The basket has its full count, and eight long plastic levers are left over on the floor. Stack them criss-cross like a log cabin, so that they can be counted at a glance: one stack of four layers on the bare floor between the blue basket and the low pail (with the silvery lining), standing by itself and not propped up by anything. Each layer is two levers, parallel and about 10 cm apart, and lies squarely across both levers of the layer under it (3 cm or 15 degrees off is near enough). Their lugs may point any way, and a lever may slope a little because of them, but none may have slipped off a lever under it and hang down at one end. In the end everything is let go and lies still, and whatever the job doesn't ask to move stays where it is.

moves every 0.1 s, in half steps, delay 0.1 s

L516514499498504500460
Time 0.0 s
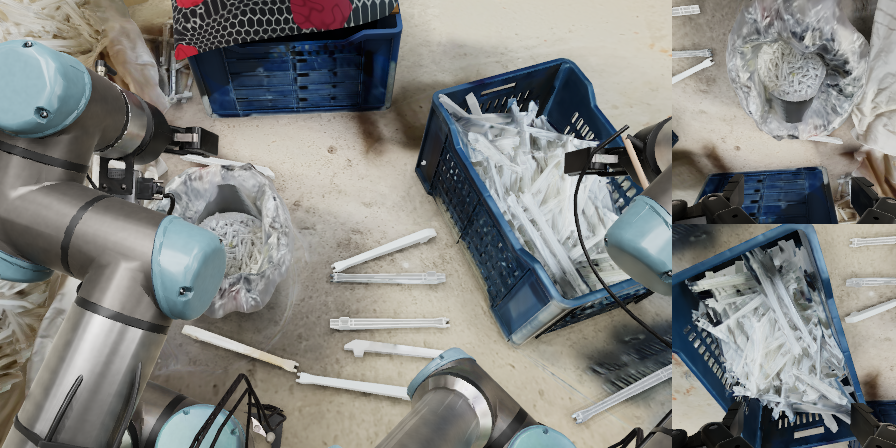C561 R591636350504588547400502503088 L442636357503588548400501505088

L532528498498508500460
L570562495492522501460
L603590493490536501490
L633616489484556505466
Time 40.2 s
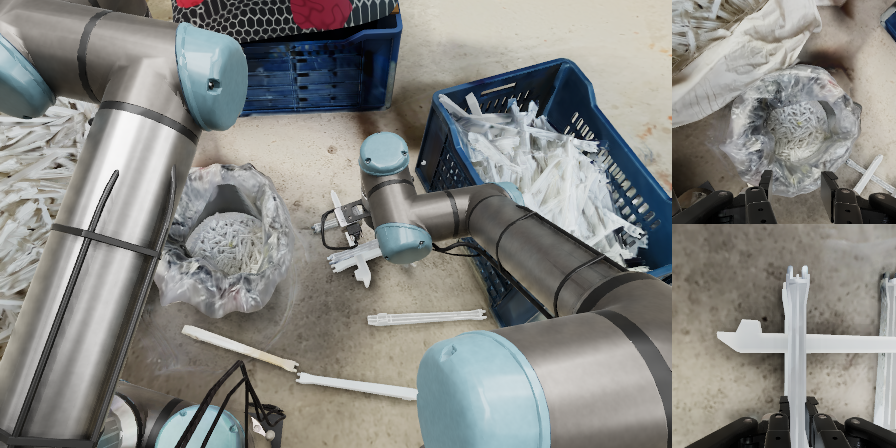C561 R522724364507600502465500594015 L442636356501600501560499580044

R500506500
hold
hold
hold
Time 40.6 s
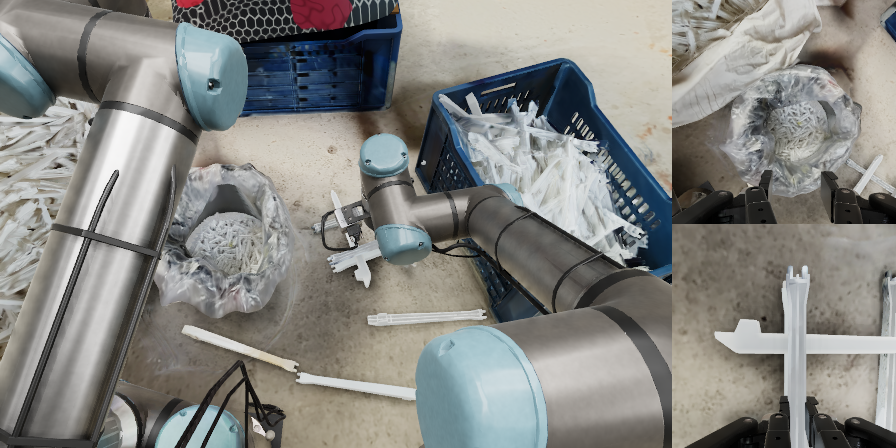C561 R522725364507600502465500594015 L442636356501600501560499580044

hold
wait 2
R500498500502500500529
R500498500502500500529
R502484498502500500529
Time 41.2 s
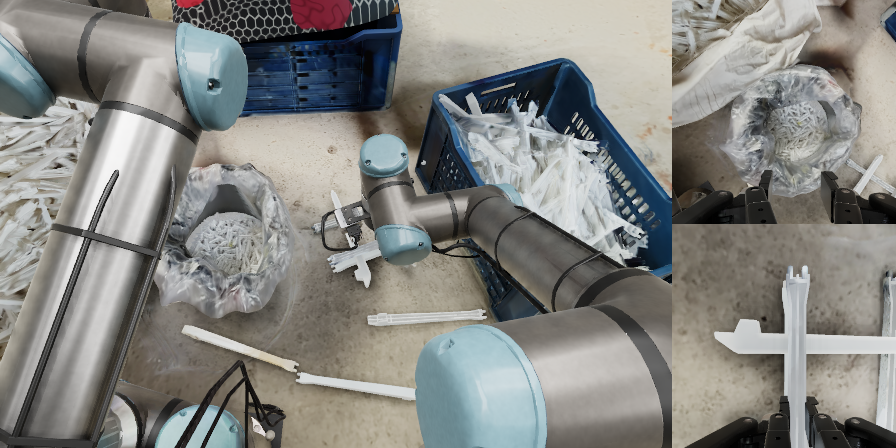C561 R522725364507600502465500594015 L442636356501600501560499580044

R502468496500500500529
R513446479500502500525
R525430459500502498507
R549438419502514494500
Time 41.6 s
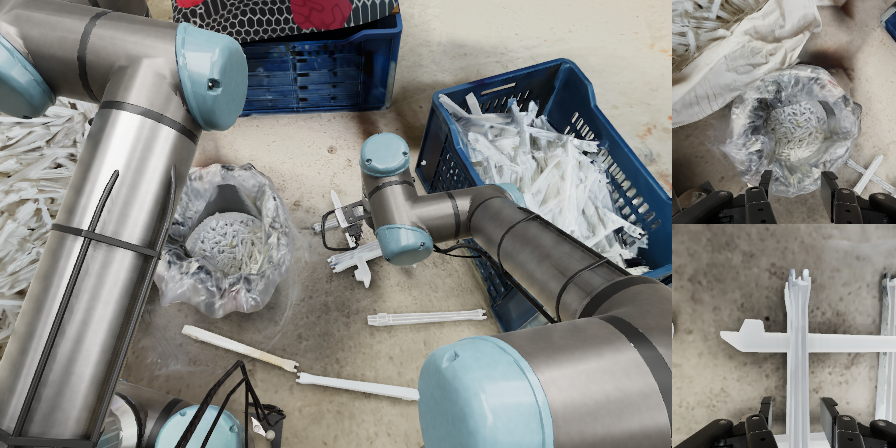C561 R523722363508600503465500594044 L442636356501600501560499580044

R570450380503526492500
R586484353503540488500
R595514338503548484500
R592540344503544486500
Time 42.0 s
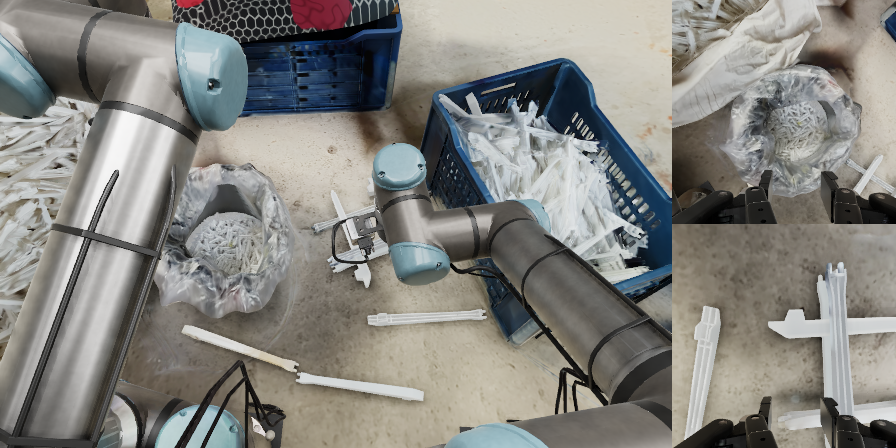C561 R530716351511599503474500596044 L442636356501600501560499580044

R586556351503538488500
R570560382503526492500
R556562411502516496500
R538552442500508498500
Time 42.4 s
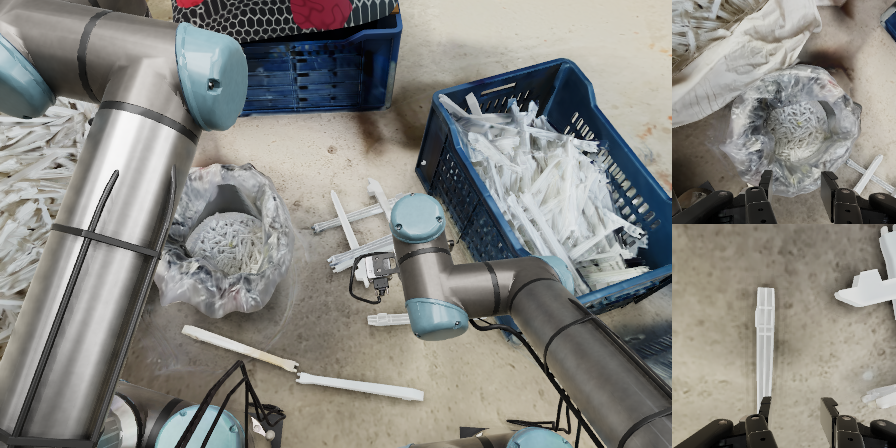C561 R540722333516599502490500599044 L442636356501600501560499580044

R524544465
R515528481
R509518491
R504510496
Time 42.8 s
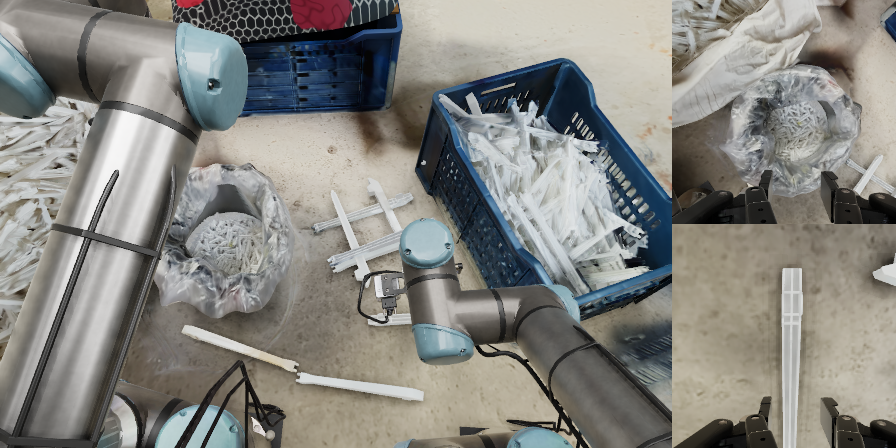C561 R544727328517599501492500600044 L442636356501600501560499580044

R502506498
hold
hold
hold
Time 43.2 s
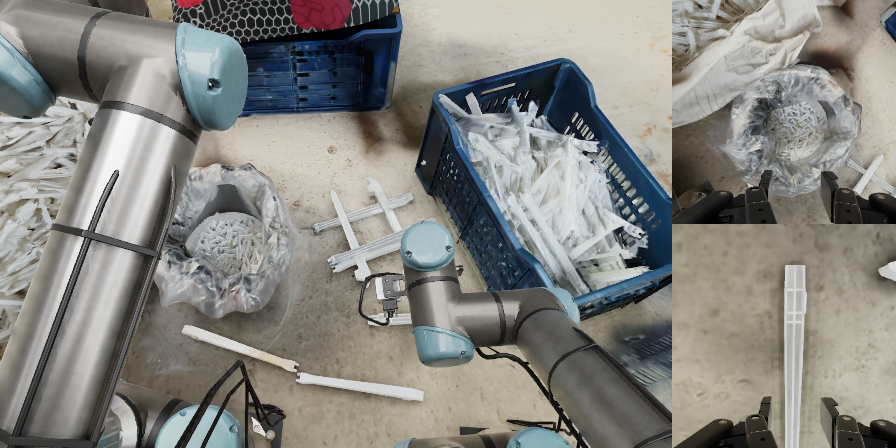C561 R544728327517599501492500600044 L442636356501600501560499580044

hold
R500510498
R500518498
R502532498
R504542498500502500500
R504540498
R506536498
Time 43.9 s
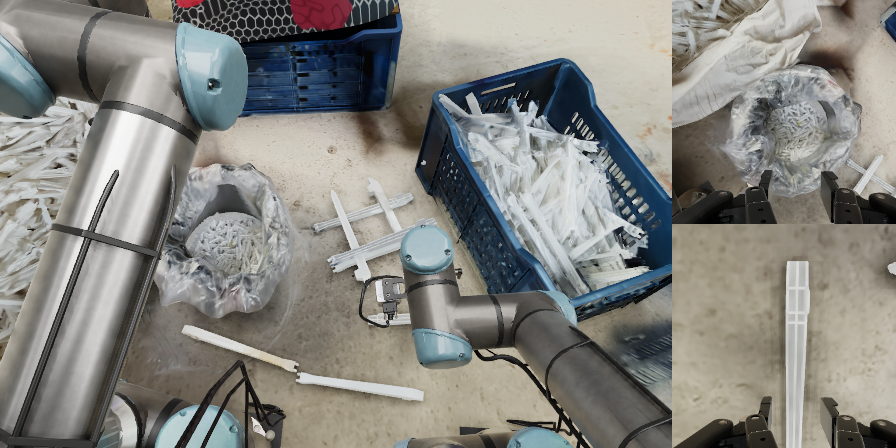C561 R545731327517599501492500600044 L442636356501600501560499580044

R504522500500502500460
R502510500500500500460
R500504500500500500460
hold
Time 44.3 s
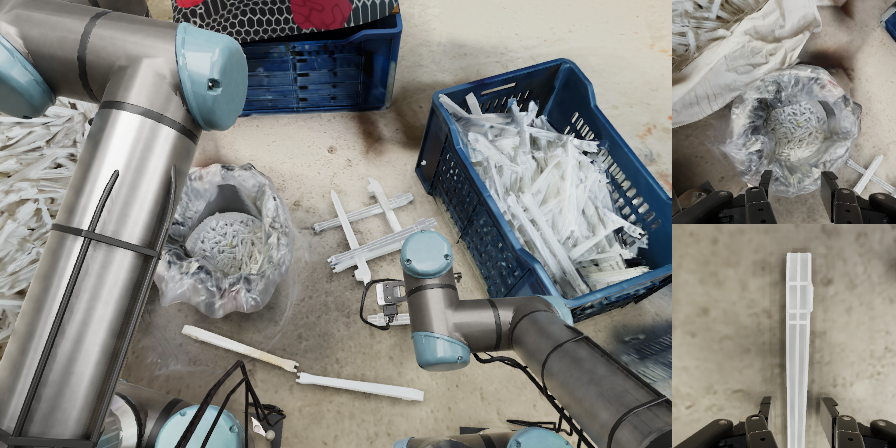C561 R545735327517599501493500600039 L442636356501600501560499580044

R500500500500500500467
R500500500502500500483
R500500500502500500485
R500500500500500500485
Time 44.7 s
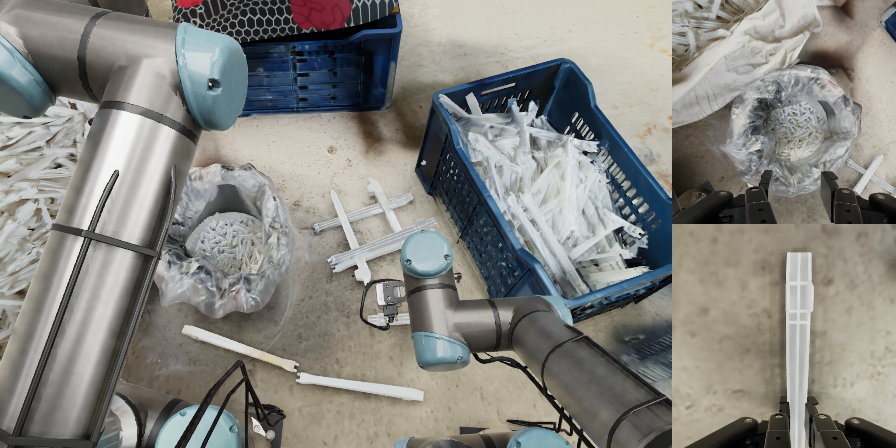C561 R545735327517599501493500600015 L442636356501600501560499580044

R500498500500500500485
R496484502
R494470502
R463446514
